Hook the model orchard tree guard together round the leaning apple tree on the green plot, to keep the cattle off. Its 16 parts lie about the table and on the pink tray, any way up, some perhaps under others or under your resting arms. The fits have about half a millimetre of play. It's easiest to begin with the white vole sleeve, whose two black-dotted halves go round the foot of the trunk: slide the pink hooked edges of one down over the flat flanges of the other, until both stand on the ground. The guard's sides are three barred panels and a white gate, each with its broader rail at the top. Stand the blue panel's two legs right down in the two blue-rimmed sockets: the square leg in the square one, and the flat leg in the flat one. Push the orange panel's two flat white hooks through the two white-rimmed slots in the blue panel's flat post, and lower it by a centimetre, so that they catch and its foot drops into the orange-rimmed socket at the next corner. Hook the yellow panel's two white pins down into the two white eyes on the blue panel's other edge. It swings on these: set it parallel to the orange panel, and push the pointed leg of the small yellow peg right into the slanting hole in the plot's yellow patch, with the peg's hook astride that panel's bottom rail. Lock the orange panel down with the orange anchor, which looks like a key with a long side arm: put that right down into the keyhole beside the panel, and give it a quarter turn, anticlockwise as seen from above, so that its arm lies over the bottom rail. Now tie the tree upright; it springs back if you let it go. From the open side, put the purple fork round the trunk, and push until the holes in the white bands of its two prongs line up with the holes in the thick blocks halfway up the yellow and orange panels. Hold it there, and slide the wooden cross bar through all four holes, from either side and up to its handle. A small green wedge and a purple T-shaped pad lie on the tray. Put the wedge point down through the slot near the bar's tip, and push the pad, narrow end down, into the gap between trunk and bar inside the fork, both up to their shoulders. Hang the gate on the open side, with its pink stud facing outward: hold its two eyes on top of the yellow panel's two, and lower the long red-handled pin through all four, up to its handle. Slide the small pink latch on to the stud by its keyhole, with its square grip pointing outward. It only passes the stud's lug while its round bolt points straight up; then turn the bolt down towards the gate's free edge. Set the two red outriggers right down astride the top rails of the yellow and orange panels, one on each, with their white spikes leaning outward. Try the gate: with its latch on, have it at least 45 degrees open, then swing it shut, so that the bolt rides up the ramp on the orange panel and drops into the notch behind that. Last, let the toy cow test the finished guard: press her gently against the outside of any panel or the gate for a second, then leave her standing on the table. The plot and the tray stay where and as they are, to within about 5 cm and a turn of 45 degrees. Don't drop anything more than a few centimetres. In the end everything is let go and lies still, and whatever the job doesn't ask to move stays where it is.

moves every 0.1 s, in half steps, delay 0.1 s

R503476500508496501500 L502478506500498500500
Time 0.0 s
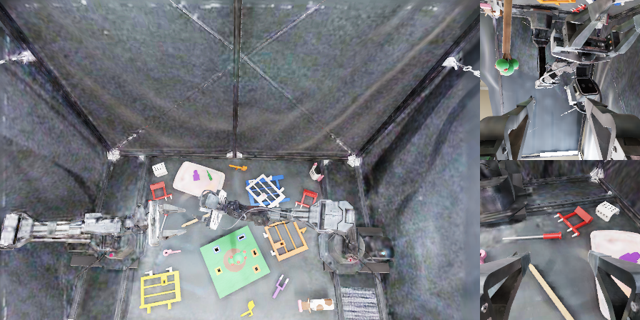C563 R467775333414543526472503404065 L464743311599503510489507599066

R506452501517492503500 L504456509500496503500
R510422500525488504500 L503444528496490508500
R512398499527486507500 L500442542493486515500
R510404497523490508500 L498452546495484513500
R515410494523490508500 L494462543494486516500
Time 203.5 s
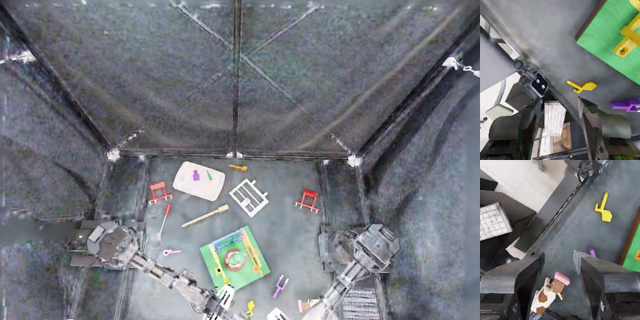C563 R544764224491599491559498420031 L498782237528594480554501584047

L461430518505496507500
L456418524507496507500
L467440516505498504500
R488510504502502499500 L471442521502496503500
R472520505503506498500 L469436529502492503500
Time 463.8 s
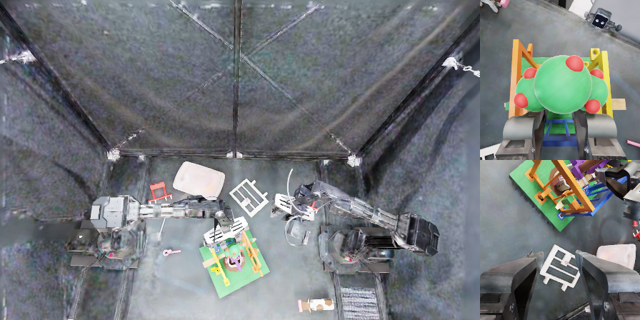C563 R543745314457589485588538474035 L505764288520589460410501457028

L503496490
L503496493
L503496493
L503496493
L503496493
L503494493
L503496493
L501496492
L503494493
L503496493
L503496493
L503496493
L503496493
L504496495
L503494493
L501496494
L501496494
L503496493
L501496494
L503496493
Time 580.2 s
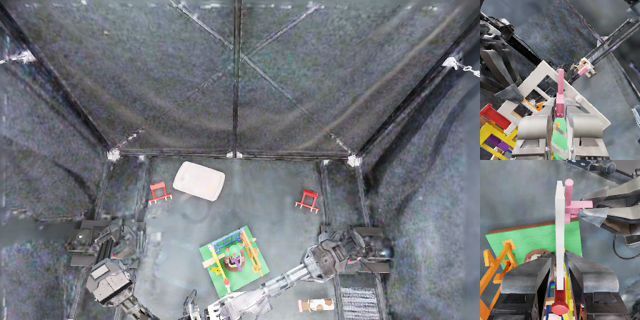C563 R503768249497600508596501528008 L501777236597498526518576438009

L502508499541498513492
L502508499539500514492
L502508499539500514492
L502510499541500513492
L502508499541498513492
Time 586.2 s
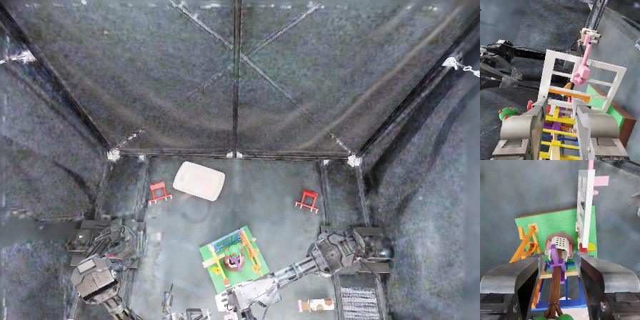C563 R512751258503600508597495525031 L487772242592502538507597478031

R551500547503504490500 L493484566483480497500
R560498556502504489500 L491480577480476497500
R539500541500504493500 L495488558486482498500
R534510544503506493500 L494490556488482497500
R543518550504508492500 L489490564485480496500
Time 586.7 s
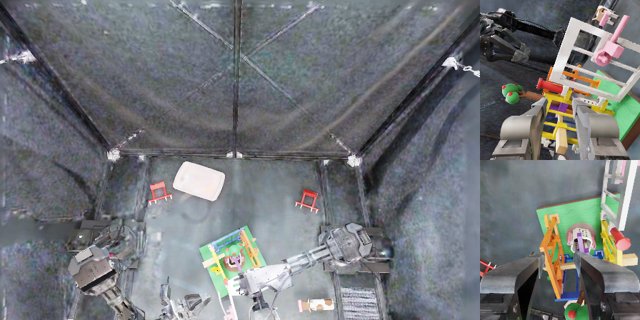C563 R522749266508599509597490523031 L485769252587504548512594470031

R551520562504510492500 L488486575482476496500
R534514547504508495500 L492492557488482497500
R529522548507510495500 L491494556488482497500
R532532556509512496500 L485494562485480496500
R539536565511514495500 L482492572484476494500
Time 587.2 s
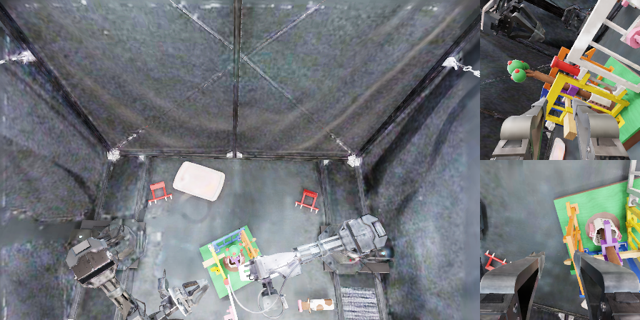C563 R531752276512599511598487517031 L483766263581508559519590462031

R526526550509512496500 L488496555488482497500
R524530551509512496500 L485498555488482497500
R528538556510514497500 L481498560487478495500
R533544567513518498500 L478498570484474494500
R522532551510514497500 L486502552489482495500
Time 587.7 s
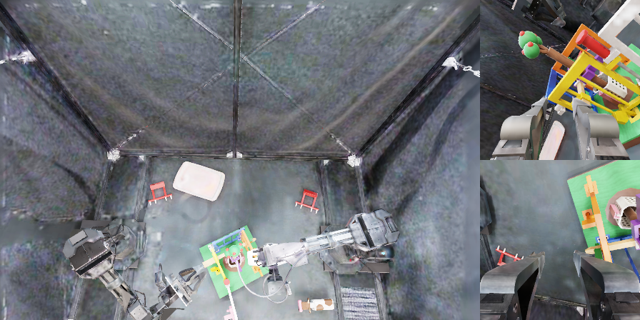C563 R539757288513598516599486507031 L479764275572512569529585455032

R521534549512512496500 L483504552489482495500
R527540559513514498500 L478504558487478495500
R533546570516516498500 L473504566484476494500
R522534551513512498500 L482504550490482497500
R522536551513512498500 L481508548490482497500
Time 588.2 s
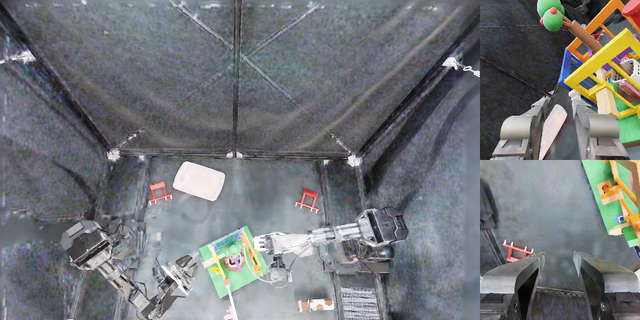C563 R546763301514596524599487494031 L475763287561517578540578452032

R528542556515512497500 L477510553488478494500
R534546569516516498500 L474510563484474492500
R523536550513512498500 L481508548489482495500
R524536551513510498500 L479512547490482497500
R531540557516510498500 L476516549488480494500
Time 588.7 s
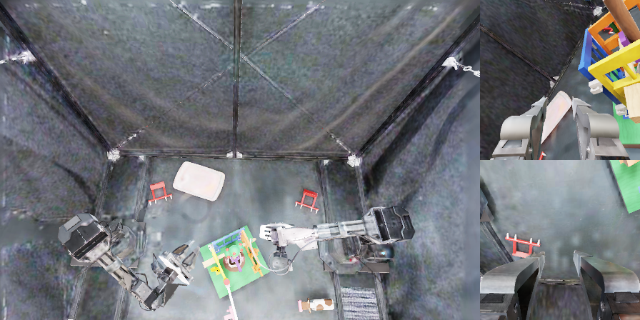C563 R551768311514594531598490485031 L471763296551522583549572451032

R537546569519512499500 L472518557485476493500
R526536550512510496500 L480514544489482495500
R528536546512508496500 L480516541489482495500
R536540553515510497500 L477520546487478492500
R544546565518510497500 L472524554486476490500
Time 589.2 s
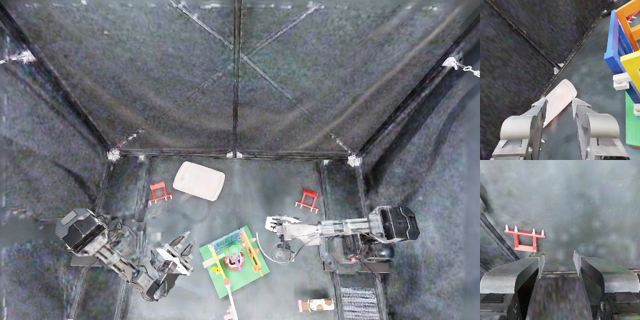C563 R558774321515591539597494478031 L466765304541527587559565452032

R533536546512506496500 L479520540491482494500
R536538543512506496500 L478522538489482495500
R542544549514506495500 L477526541488480494500
R552550556515508494500 L474530550486476490500
R537536542511506495500 L481524538491482494500
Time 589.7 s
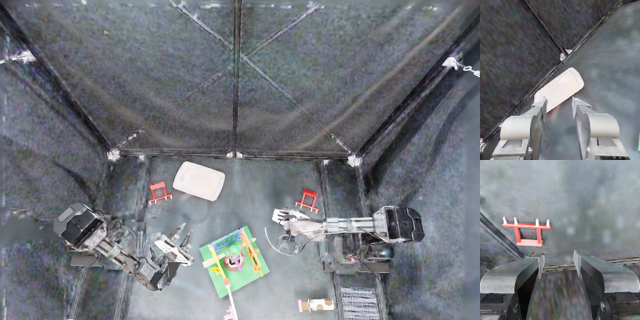C563 R566781331515587547596499471031 L462768313531534589570556455032

R540538538509504496500 L480524537489482495500
R547546542511502495500 L476528539488480494500
R559554549511504495500 L472532547486476490500
R542540534508502494500 L480526537491482494500
R539548531504502492500 L478526535489482495500
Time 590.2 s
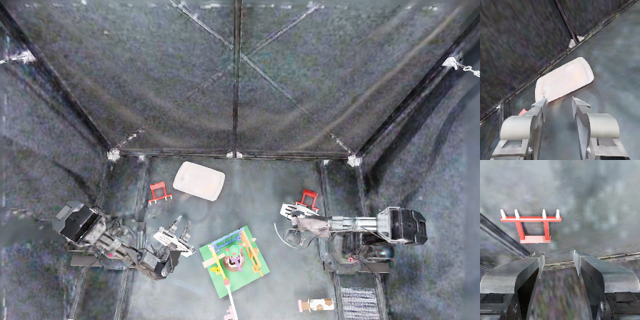C563 R576788341516583554595503468031 L457772322519541589580547461032

R540560533503500493500 L475530537488478494500
R549572541501500492500 L471532545484474492500
R535552529501500492500 L461538552482468488500
R521532512500500490500 L455542557479464488500
R511520502499498491500 L453546558478462486500
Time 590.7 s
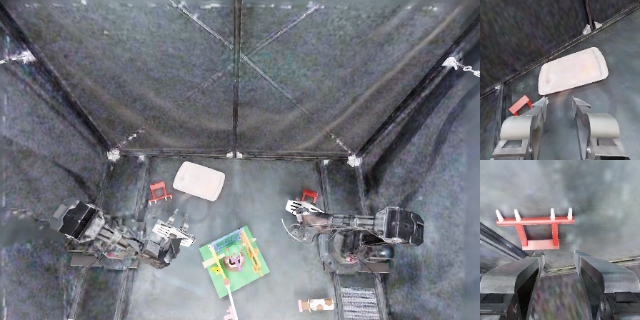C563 R582796346515582555594505467031 L452777329509549587588537470032

R510516500499498491500 L452546557478460486500
R510516500499500491500 L451546552478460486500
R510514500499500491500 L450544551477460485500
R510514500499500491500 L451542548477460482500
R508514501499498491500 L451542545477462482500
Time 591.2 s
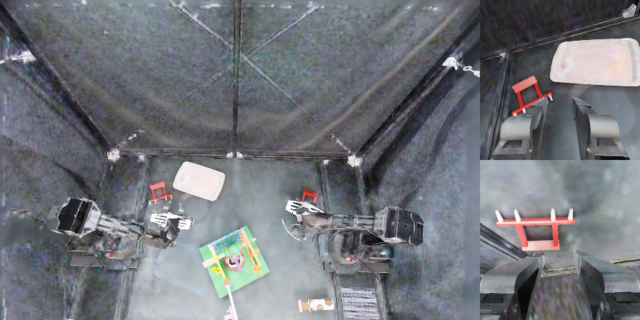C563 R582797346515582555594505467031 L442785342491565575598521494032

R508514501499498491500 L451542542479462481500
R510516500499500491500 L453542541480460480500
R510514500499500491500 L451544542482460478500
R510514500499500491500 L453546541485462479500
R510516500499500491500 L465536527490472485500
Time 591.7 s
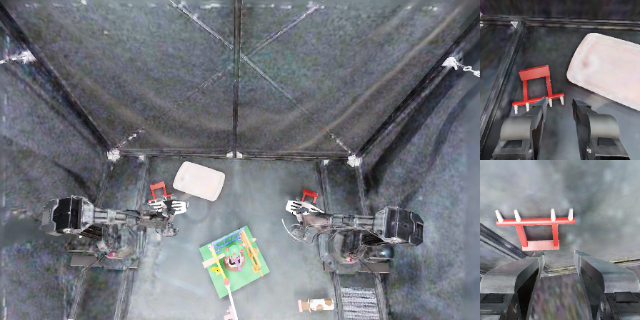C563 R582797347515582555594505467031 L432793352484576562598506518032

R510516500499500491500 L475536520491482491500
R510516500499500491500 L482536516494488495500
R510516500499498491500 L480538517495488496500
R510516500499498491500 L480536517495488496500
R506510501498500494500 L482532513494490499500
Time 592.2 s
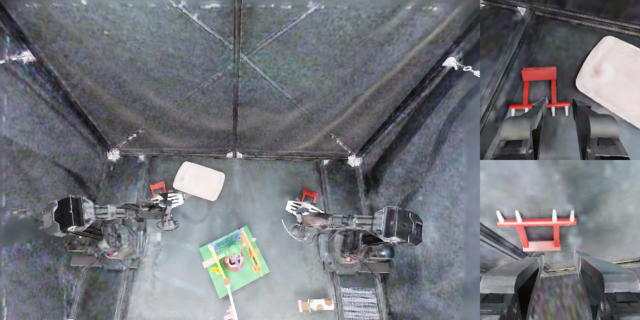C563 R583797347516582555594503467031 L429797356484579559597500526032

R506510501498500494500 L484530509494492499500
R506508501 L483530507496492501500
R504508502 L483528507496490498500
R504508502 L482528506496490498500
R504508502 L485526506496492501500
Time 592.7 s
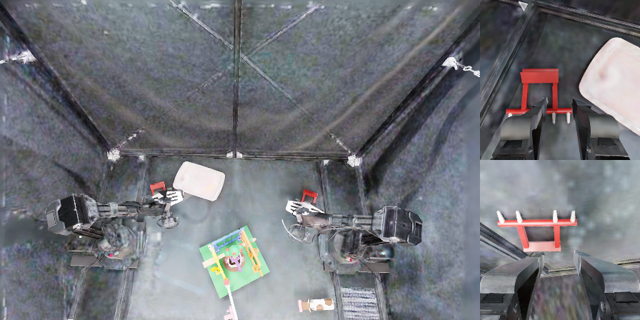C563 R583797346516582555595503468031 L428800359484581557596498530032

R504506502 L487522502497494502500
R504506502 L489518498497494502500
R503504500 L490516497496496501500
R503506500 L492514496
R503504500 L489516495497494502500
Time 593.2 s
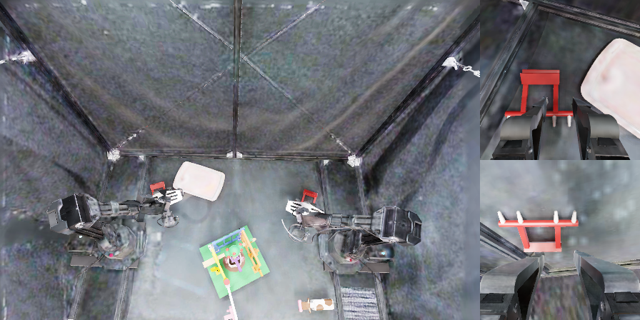C563 R583798347517582555595502467031 L427801360484581557595498530032

R501504502 L489514495497494502500
R501504502 L490514497
R501504502 L490514497
R503504500 L492514496
R503504500 L492514496
R503504500 L492514496
L490514497
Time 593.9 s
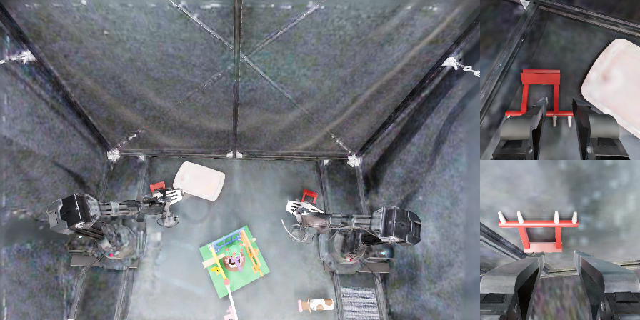C563 R583798346517582555595502468031 L427801360483581557595498530032

L490514497
L493512497
L493512497
L493512497
L493510497
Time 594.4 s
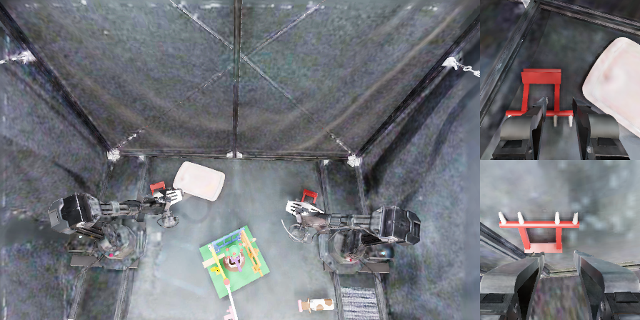C563 R583798346518582555595501467031 L427802359483581556595499531032

L493508497
L493510497
L493510497
L493508497
L493508497
L493510497
L493510497
L493508497
L493510497
L493510497
L493508497
L493508497
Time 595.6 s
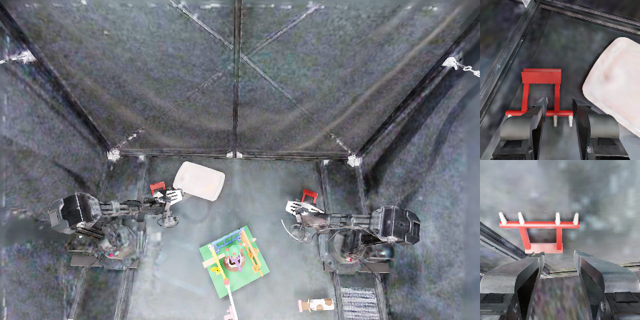C563 R583799346518582555595501468031 L427802359483581556595499531032

L493510497
L493510497
L493510497
L493508497
L493508497
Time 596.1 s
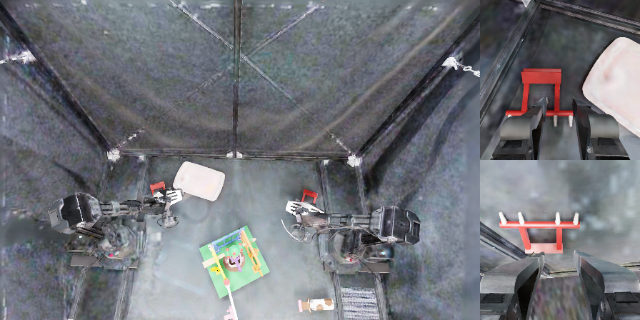C563 R583799346518582555595501468031 L427802359483581556595499531032

L494506499
L494508499
L494506499
L496506498
L496506498
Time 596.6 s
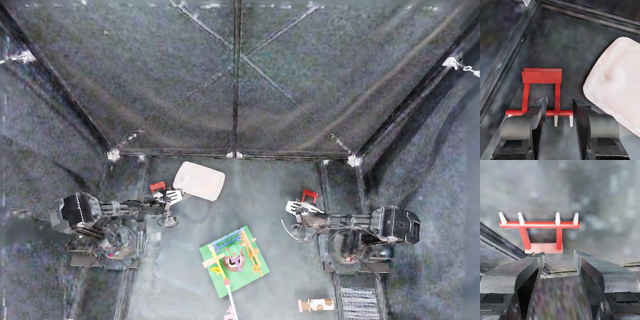C563 R583799346518582555595501468031 L427802359482581556595499531032

L493508497
L496506498
L496506498
L496506498
L496506498
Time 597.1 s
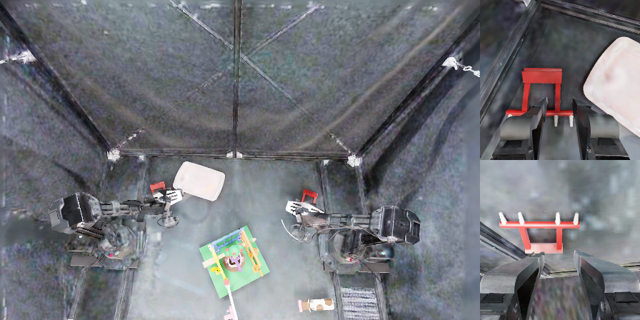C563 R583799346518582555595501468031 L427802359482581556595499531032

L496506498
L496506498
L497504500
L497504500
L497504500
